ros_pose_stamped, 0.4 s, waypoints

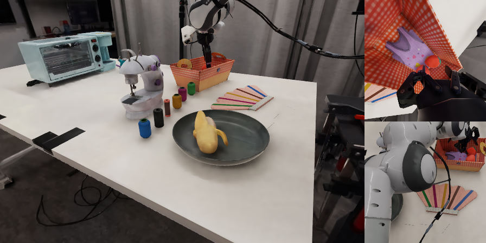R 681 -455 84, -1 -35 -94, 42 -85 31, 66. Camera 390 518 320, 36 -80 -49, -92 -39 -3
pose: {position: {x: 0.6808, y: -0.4552, z: 0.0839}, orientation: {x: 0.961, y: 0.213, z: -0.042, w: 0.170}}
gripper: {position: 0.0664}

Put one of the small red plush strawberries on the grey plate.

pose: {position: {x: 0.6880, y: -0.4593, z: 0.0484}, orientation: {x: 0.959, y: 0.224, z: -0.026, w: 0.171}}
gripper: {position: 0.0661}
